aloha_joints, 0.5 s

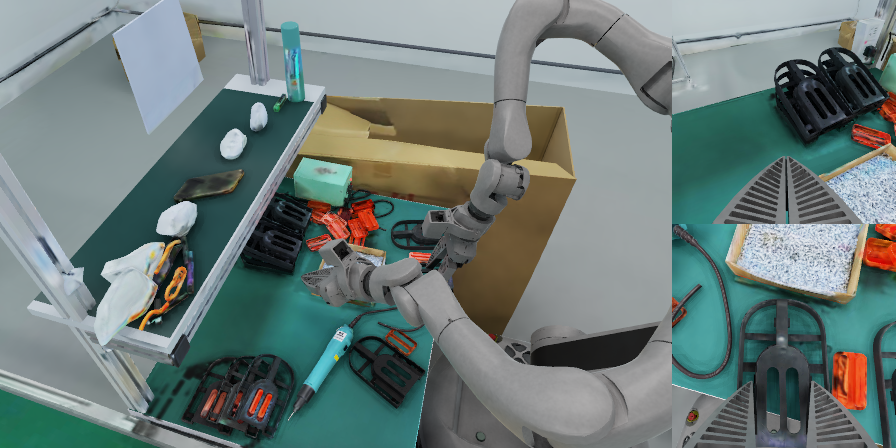R joints 62 -25 -138 -130 155 6 -50, 392 -43 44, 26 5 -96, 26 -97 2, 55. L joints -15 59 87 -108 -89 22 27, 675 98 105, 70 -34 -63, -43 -90 0, 0. Camera 426 727 983, 19 -67 -72, -96 -27 0
[-0.260, 1.027, 1.514, -1.878, -1.550, 0.381, 0.467, 0.00, 1.078, -0.429, -2.409, -2.273, 2.711, 0.113, -0.867, 0.46]

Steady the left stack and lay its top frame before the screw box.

[-0.260, 1.027, 1.514, -1.878, -1.550, 0.381, 0.467, 0.00, 1.085, -0.390, -2.440, -2.261, 2.723, 0.142, -0.830, 0.12]
